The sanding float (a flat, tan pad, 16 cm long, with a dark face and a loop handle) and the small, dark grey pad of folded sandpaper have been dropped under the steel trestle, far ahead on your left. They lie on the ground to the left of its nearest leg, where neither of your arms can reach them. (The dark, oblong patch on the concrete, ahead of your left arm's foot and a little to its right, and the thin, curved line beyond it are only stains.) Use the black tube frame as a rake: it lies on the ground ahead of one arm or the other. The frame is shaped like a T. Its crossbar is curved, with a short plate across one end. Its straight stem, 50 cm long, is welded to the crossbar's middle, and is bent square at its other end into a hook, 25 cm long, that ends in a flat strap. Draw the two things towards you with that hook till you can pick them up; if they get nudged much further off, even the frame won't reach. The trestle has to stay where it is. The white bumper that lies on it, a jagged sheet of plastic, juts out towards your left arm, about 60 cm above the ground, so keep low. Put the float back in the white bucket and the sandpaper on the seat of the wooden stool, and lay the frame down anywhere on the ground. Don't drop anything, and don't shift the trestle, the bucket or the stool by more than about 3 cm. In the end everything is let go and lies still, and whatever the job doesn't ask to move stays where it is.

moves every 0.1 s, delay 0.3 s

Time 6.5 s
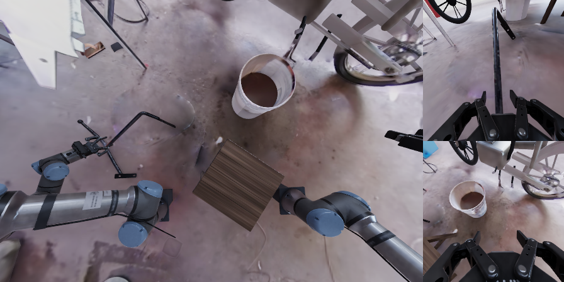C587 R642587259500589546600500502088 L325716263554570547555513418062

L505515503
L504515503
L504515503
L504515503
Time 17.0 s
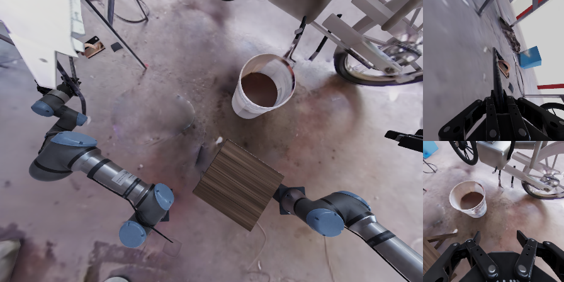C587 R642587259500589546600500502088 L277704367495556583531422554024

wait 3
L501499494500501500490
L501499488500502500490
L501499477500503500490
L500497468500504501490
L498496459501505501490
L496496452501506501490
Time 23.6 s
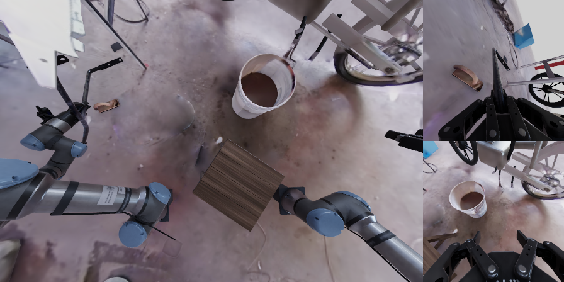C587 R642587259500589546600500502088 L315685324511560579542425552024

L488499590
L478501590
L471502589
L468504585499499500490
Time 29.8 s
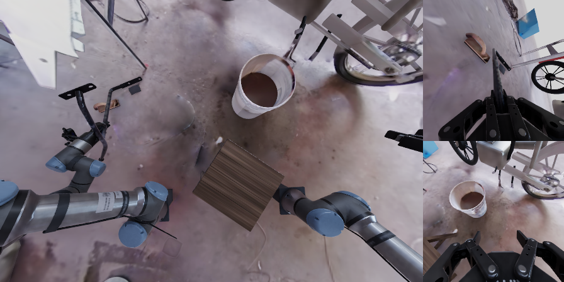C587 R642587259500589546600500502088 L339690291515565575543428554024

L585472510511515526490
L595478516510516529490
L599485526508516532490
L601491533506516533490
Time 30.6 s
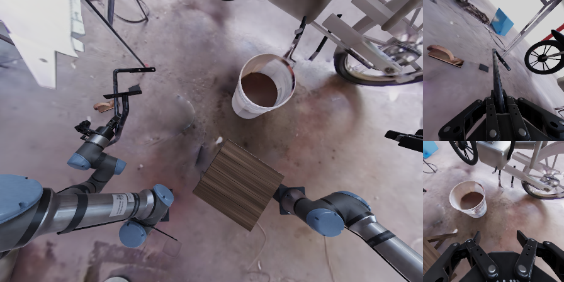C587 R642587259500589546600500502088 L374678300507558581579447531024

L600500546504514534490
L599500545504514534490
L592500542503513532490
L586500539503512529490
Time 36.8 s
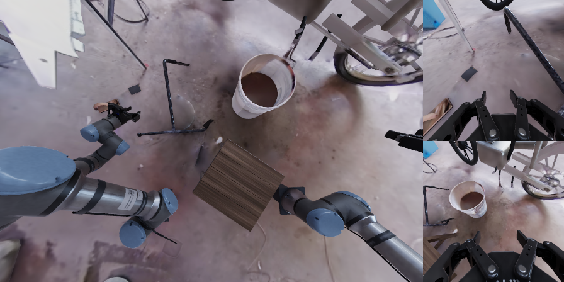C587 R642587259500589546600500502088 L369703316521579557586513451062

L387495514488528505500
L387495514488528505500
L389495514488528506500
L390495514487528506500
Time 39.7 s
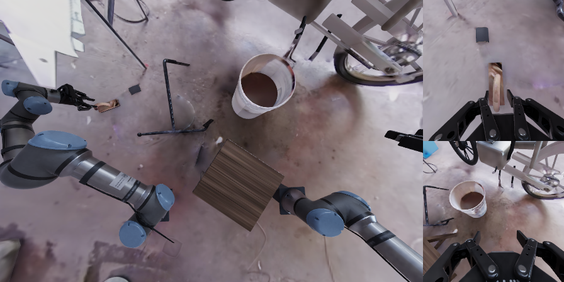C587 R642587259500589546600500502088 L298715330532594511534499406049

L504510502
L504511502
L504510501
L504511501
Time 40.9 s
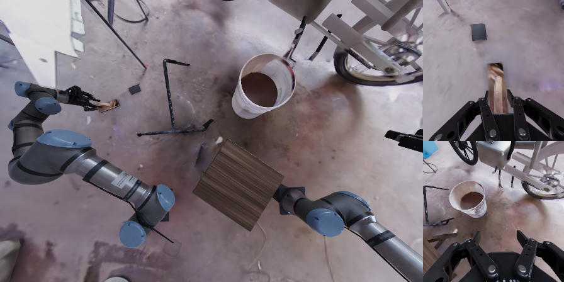C587 R642587259500589546600500502088 L300722331532594510531499405049

L503506500500500500460
L502504500500500500460
L502503500
L501502499500500500464
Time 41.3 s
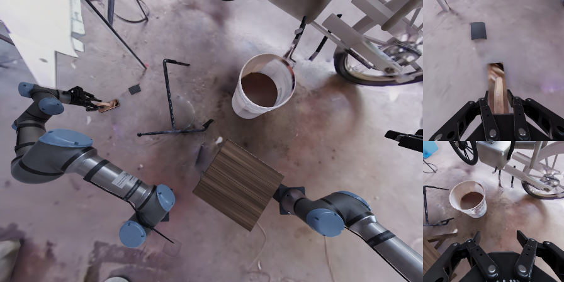C587 R642587259500589546600500502088 L301724331532594510531499405049

L501501499500500500479
L501501499500500500479
L501501499500500500479
hold
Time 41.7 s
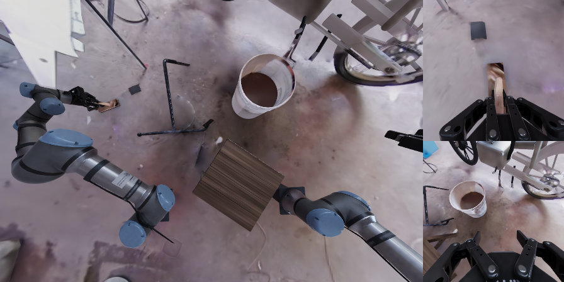C587 R642587259500589546600500502088 L301724331532594510531500405021

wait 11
L502495498
L504490498
L508473495
L512456493
L527444489
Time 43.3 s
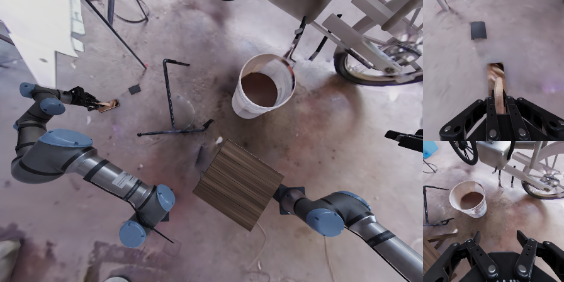C587 R642587259500589546600500502088 L301724331532594510531500405021

L543440485500499500490
L566448480500498500490
L585458476501497500490
L599467473501496500490
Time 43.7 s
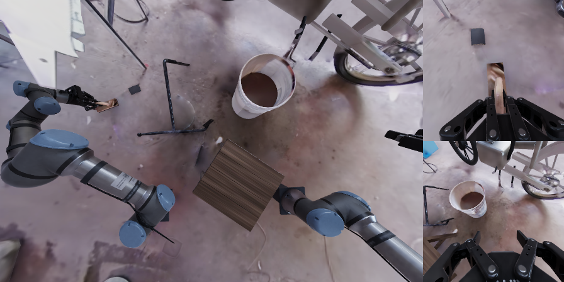C587 R642587259500589546600500502088 L306715329532594510531499405021

L608474471501496500490
L613477469501495500490
L615479469500495500490
L616480468500495500490
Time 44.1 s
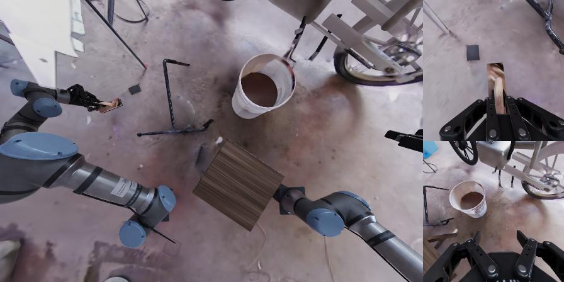C587 R642587259500589546600500502088 L326705323532594511533499406021

L616481468500495500490
L616481468500495500490
L616482468501495500490
L616480470501495500490
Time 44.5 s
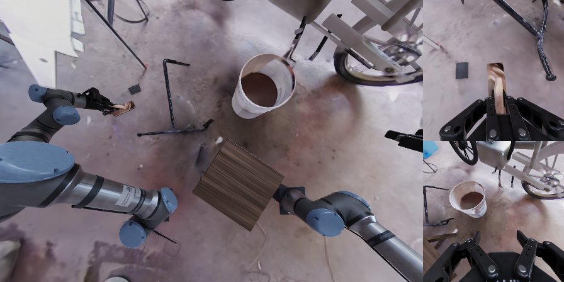C587 R642587259500589546600500502088 L353701316532594512537499407021

L615479471501495500490
L614475473500495500490
L613473475500495500490
L612468478500494500490
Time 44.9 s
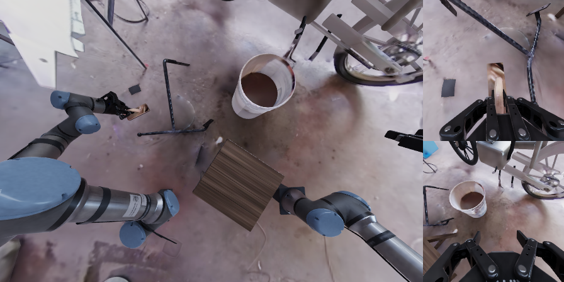C587 R642587259500589546600500502088 L381696308531594513541500409021

L611465481500494500490
L610460485501493500490
L609457487501493500490
L608452491501493500490
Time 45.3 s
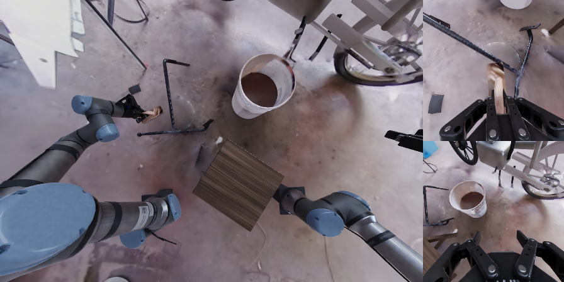C587 R642587259500589546600500502088 L408690303530594515545499411021

L607448493500493500490
L606444496500492500490
L605442498500492500490
L605440501500492500490
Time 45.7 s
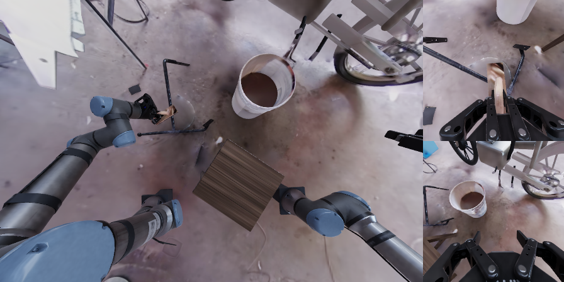C587 R642587259500589546600500502088 L434679300529594517550500413021

L604440502501492500490
L604441504501491500490
L604442506501491500490
L604444509501491500490
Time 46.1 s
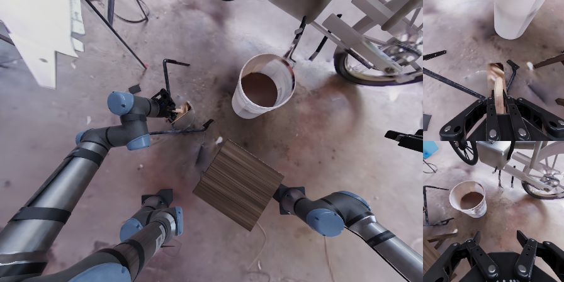C587 R642587259500589546600500502088 L459666300528594518556499417021

L604446511500491500490
L604449514500491499490
L604453517500491499490
L603456520500491500490
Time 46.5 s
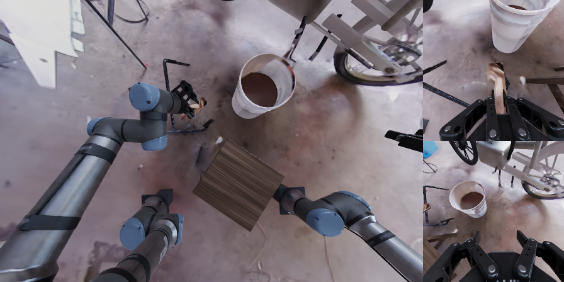C587 R642587259500589546600500502088 L484653302526594521562500421021

L603459523500491500490
L603463526500492500490
L602466529500492500490
L602472533500493500490
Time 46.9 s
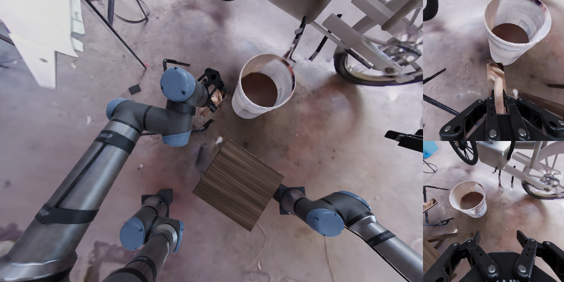C587 R642587259500589546600500502088 L509641306525594523568500426021

L601477536500493500490
L600485540500495500490
L599492543500496500490
L596500546
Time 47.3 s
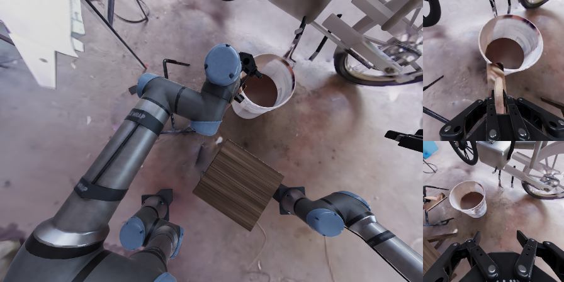C587 R642587259500589546600500502088 L533634313523594524572500431021

L593506547
L582519543
L571530538
L553547529
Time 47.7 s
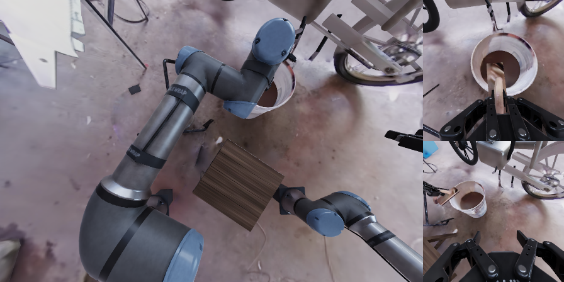C587 R642587259500589546600500502088 L557632324523594525574500433021

L539560522
L525572515
L516580510
L510581507
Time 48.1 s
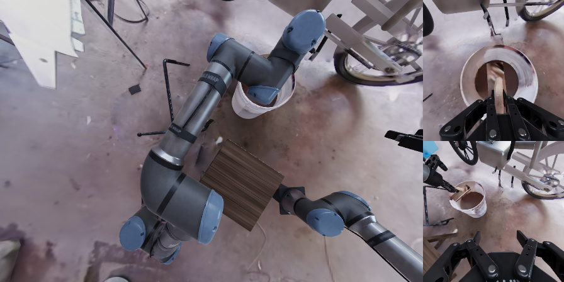C587 R642587259500589546600500502088 L573640333523594525574500433021

L506581504
L504573503
L503564502
L502551502
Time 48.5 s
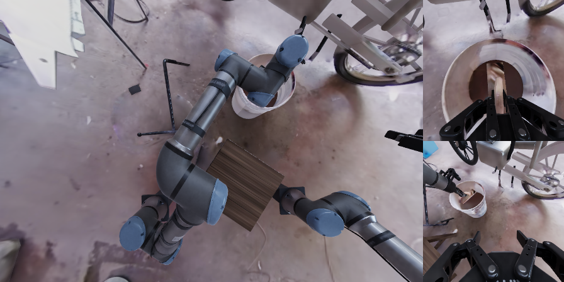C587 R642587259500589546600500502088 L577659335523594525575500433021

L501540501
L500530500
L500523500
L500515500
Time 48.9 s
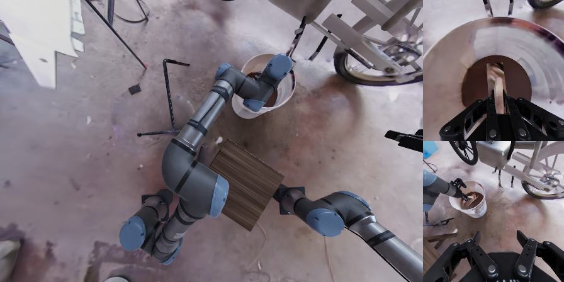C587 R642587259500589546600500502088 L578673336523594525575500433021

L500510500
L500505500500500500527
L500503499500500500527
L500502499500500500527
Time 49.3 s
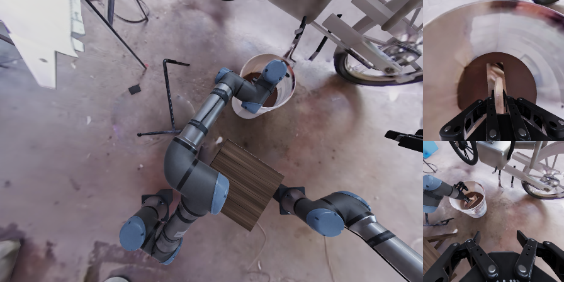C587 R642587259500589546600500502088 L578678336523594525575500433021

L500501499500500500527
L499501500500500500523
L499500500500500500505
hold
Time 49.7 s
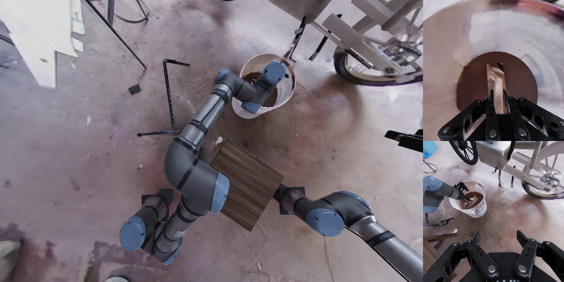C587 R642587259500589546600500502088 L578679336523594525575500433043

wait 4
L500498500
L500498500
hold
hold
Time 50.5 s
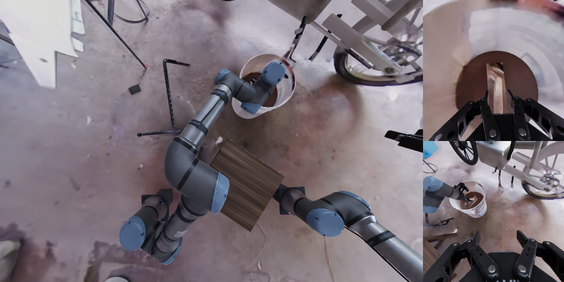C587 R642587259500589546600500502088 L578679336523594525575500433048

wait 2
L499494499
L498488498
L496470495
L493455492
L489434489
L486417486
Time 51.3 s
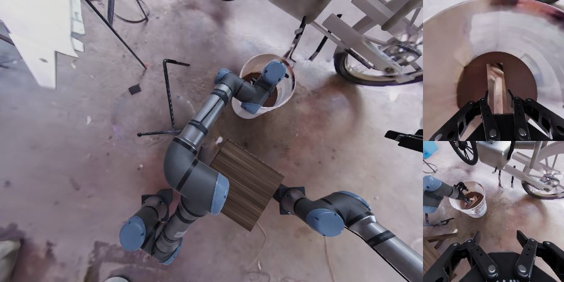C587 R642587259500589546600500502088 L578677336523594525575500433048

L478414481500500500530
L470415477499501501530
L453434471498502502530
L438453466497503503530
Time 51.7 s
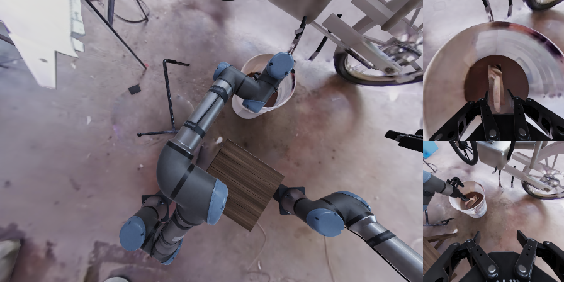C587 R642587259500589546600500502088 L575661333523594525575500433048

L420476461496504503517
L407493456496504504500
L398504454495505504500
L393511451495505505500
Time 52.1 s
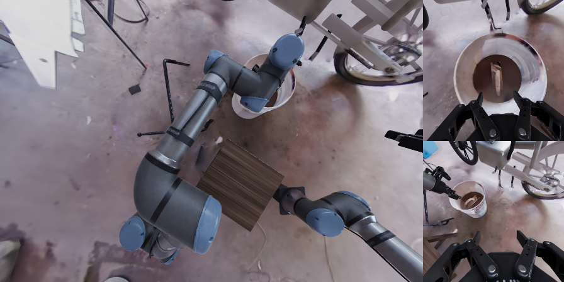C587 R642587259500589546600500502088 L563645326521595523573500432079

L390516451495505505500
L390519451495505505500
L390523454495505505500
L390526457495505504500
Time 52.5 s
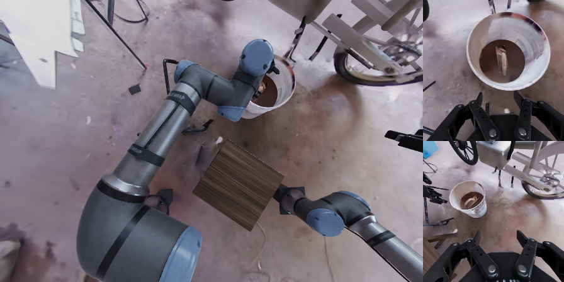C587 R642587259500589546600500502088 L538646316519596519571500429078

L391530461495505504500
L392534465496505504500
L393539470496505504500
L394544474497505504500
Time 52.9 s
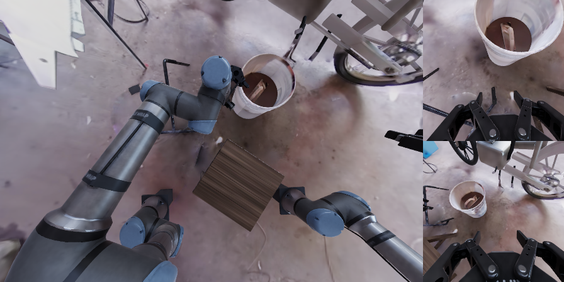C587 R642587259500589546600500502088 L512651306515598514568500426078

L395549479497505503500
L395553483497505503500
L396558488497505503500
L397561491497505503500
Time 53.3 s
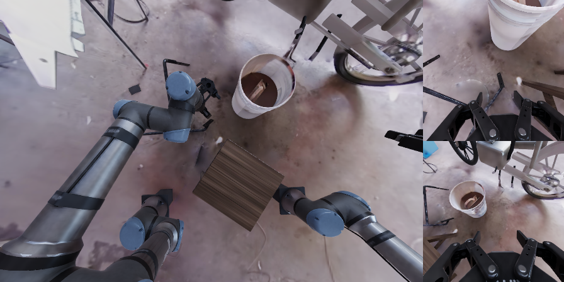C587 R642587259500589546600500502088 L486661299513599511564500423078

L397564494498505503500
L397566495497505502500
L398565500498505502500
L399563504497505502500
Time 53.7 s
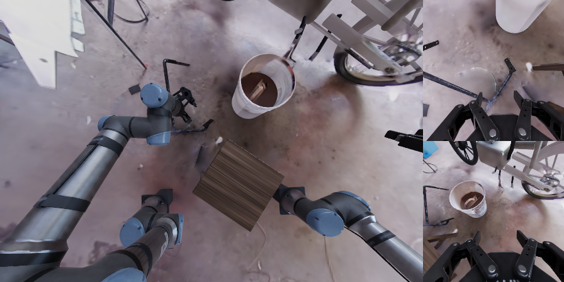C587 R642587259500589546600500502088 L461674297511599508561500421078

L401559513498505503500
L402556520498505503500
L404551529498505503500
L405546538498505503500
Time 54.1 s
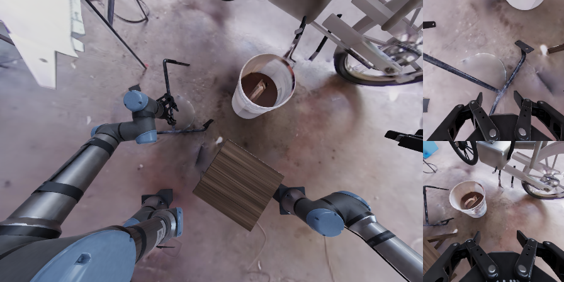C587 R642587259500589546600500502088 L436689298509599506558500418078

L408541548498505503500
L409537555498506503500
L411533565497506503500
L413529572497506503500
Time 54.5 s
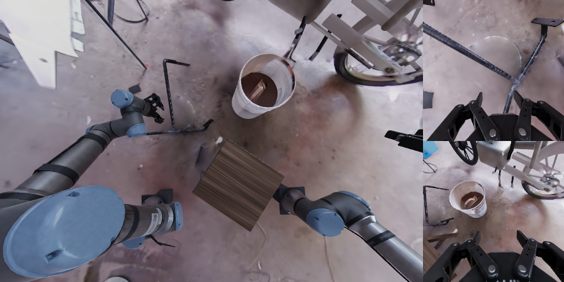C587 R642587259500589546600500502088 L414701306507600505554501416078

L414526578497506503500
L415524582498506503500
L416523583498506503500
L416522584498507503500
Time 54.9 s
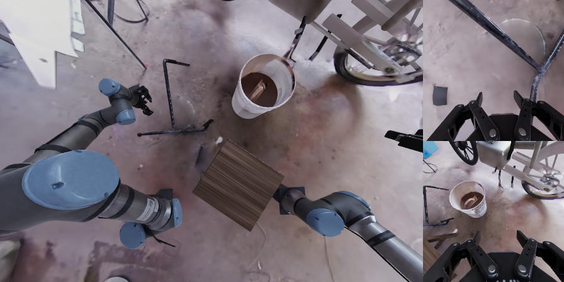C587 R642587259500589546600500502088 L393708323504600503550500413078

L420523580498506502500
L425523576498506502500
L436529565498505502500
L446535555499504501500
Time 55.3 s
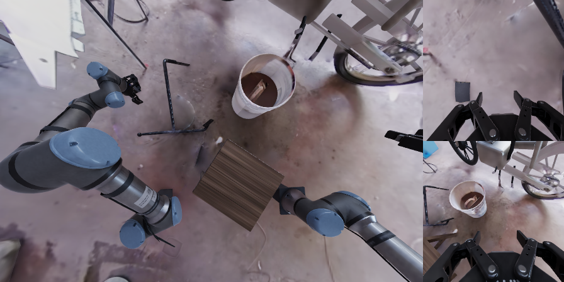C587 R642587259500589546600500502088 L373713343502600501545500411078

L461540541
L472542529
L482536519
L488530512
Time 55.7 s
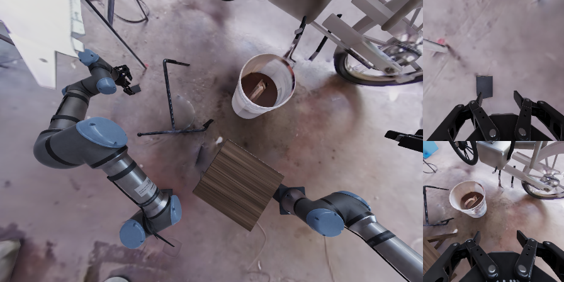C587 R642587259500589546600500502088 L358719359500600500542500409078

L493521507
L496514503
L498509501
L499506500
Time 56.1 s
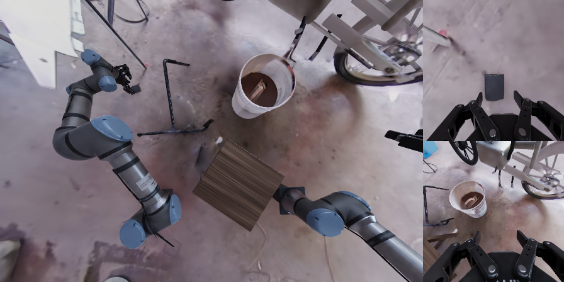C587 R642587259500589546600500502088 L354727364500600500541500409078

L500505499
L500504499
L500504499
L500503499
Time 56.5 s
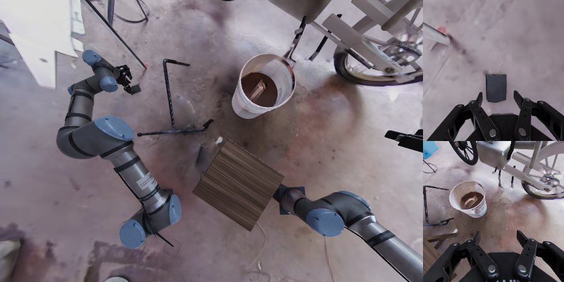C587 R642587259500589546600500502088 L353728364500600500541500409078

L500503499
L500503499
L500503499
L500503499
L500503499
L500503499
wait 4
